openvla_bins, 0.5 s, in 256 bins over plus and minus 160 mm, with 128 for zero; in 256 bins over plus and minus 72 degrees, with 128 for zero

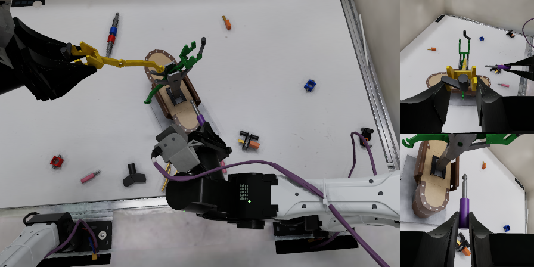R 5 -13 641, -25 -81 52, 73 -52 -45, 13. L -195 -124 501, 89 -42 20, 46 82 -33, 35. Camera 804, -1 -33 -94

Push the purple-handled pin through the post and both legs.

116 117 135 130 131 123 0 130 129 136 128 128 128 0
